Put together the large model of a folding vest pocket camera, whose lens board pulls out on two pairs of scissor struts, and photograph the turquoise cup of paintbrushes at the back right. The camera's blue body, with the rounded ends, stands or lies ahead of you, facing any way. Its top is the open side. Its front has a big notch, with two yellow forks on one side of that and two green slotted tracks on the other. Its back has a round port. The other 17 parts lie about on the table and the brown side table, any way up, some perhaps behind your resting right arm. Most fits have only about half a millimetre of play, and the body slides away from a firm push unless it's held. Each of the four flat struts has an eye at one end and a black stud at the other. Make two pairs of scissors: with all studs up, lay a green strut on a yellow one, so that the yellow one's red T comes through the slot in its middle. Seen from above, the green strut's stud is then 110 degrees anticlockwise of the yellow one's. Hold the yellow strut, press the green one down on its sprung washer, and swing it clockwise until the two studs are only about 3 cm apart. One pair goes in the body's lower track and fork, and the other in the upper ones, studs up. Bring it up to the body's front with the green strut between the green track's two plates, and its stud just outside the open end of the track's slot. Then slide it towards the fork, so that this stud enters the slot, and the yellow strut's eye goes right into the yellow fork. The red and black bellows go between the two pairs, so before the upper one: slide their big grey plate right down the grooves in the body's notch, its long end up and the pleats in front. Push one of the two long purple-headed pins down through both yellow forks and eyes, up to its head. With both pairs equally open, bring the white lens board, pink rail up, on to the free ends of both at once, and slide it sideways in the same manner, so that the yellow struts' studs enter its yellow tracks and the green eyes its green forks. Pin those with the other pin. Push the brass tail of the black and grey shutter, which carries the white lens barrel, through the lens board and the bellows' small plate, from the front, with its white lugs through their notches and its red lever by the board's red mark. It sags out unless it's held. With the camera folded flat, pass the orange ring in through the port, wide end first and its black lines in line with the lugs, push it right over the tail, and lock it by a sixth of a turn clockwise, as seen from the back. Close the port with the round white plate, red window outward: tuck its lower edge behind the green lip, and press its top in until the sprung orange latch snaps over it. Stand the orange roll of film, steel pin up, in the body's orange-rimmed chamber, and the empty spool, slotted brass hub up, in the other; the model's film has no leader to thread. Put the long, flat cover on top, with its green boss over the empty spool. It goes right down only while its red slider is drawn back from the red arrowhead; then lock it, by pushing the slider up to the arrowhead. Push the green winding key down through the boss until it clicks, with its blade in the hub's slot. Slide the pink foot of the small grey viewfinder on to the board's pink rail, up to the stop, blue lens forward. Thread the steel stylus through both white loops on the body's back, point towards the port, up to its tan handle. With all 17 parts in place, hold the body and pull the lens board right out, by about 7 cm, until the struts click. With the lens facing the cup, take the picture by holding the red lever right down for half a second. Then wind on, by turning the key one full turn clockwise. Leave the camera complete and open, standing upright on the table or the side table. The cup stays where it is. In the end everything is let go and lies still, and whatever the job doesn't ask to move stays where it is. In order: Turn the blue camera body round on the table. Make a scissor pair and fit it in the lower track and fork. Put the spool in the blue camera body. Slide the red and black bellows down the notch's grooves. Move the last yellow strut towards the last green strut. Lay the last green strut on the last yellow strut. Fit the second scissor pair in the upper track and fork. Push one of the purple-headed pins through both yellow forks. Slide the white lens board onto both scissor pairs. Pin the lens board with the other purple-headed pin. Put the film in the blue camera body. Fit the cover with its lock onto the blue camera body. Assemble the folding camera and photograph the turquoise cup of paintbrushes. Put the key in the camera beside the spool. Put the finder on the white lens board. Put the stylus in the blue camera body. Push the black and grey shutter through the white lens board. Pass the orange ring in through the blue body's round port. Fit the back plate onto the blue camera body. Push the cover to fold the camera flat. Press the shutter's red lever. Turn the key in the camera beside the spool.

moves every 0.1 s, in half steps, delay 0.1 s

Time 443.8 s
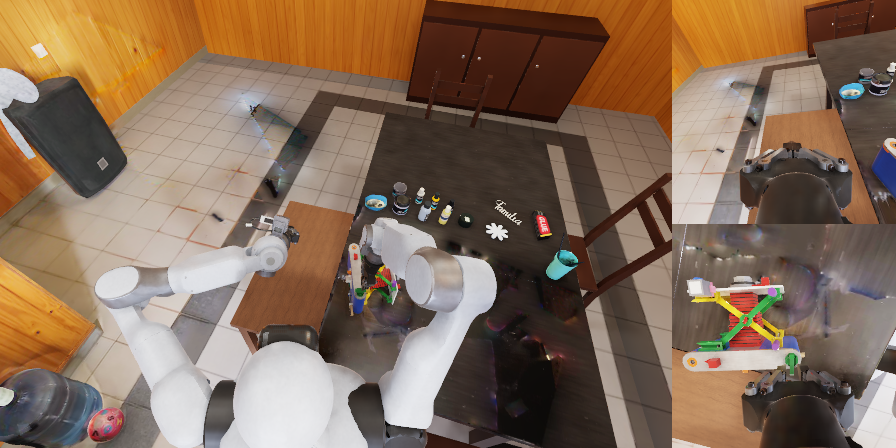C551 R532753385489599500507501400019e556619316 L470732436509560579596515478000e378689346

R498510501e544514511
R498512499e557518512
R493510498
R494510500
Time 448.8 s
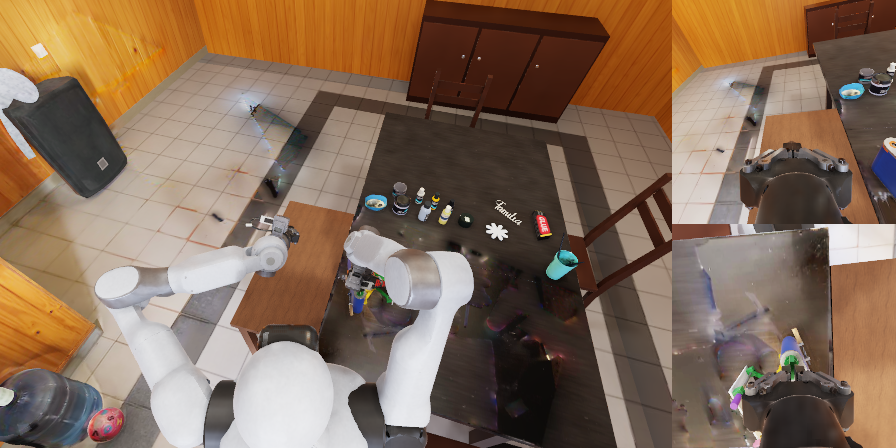C551 R530758385504599510406500535007e547619318 L470732436509560579596515478000e378689346

R500502500500538500495
R500502500500538500495
R502502499500538500495e529512515
R502502499500538500495e544516519
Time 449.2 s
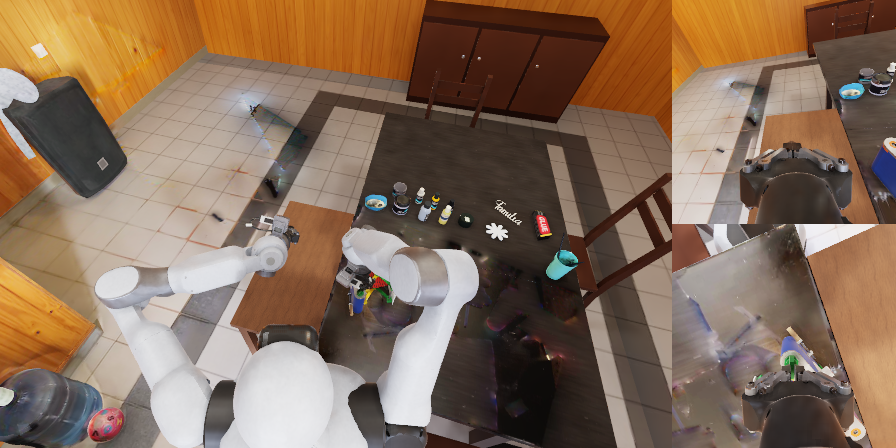C551 R531758385508599508422501563007e550620321 L470732436509560579596515478000e378689346

R499502498498538501495
R499502498500538500495
R500502500500538500495e534518518
R500502500499538498495e547522523
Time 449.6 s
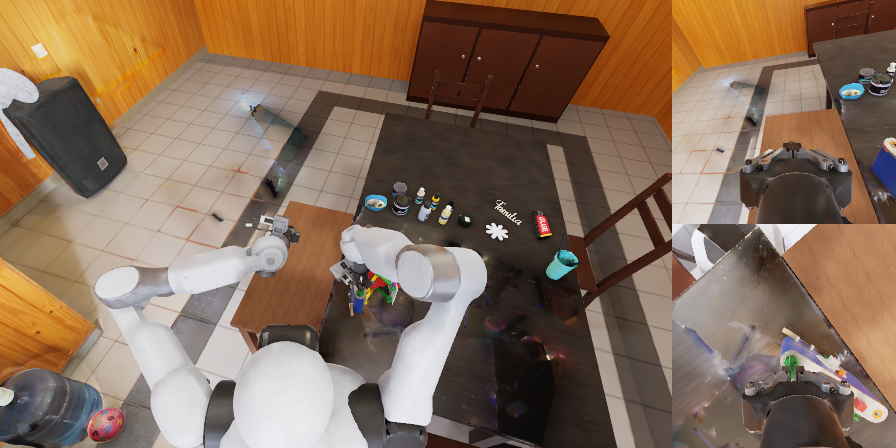C551 R531758386509599506440500580007e555622323 L470732436509560579596515478000e378689346

R498502499498540501495
R499502498500538500495
R500502500500538500495e524516514
R500502500500538500495e527518516
